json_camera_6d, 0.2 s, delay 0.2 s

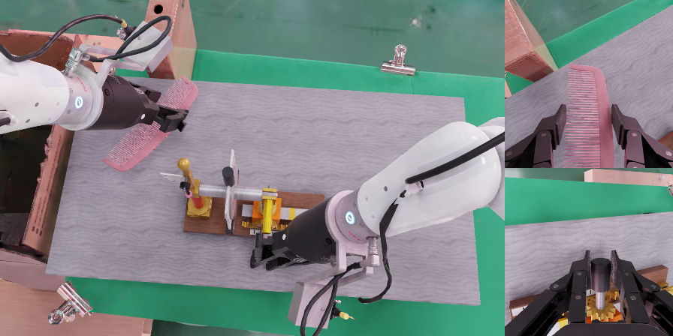R 16 146 780, -42 36 84, -91 -21 -36, 21. L -135 -100 813, 30 -9 95, 82 54 -21, 52. Camera 990, 0 -34 -94
{"right": {"position": [0.016, 0.146, 0.780], "rotation": [-0.046, 0.911, -0.410, -0.909, -0.209, -0.362], "gripper": 0.021}, "left": {"position": [-0.135, -0.100, 0.813], "rotation": [0.497, -0.836, -0.231, 0.815, 0.542, -0.205], "gripper": 0.052}}

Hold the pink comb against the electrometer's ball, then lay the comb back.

{"right": {"position": [0.016, 0.146, 0.780], "rotation": [-0.046, 0.911, -0.411, -0.909, -0.209, -0.361], "gripper": 0.011}, "left": {"position": [-0.142, -0.093, 0.854], "rotation": [0.479, -0.848, -0.229, 0.829, 0.522, -0.199], "gripper": 0.011}}
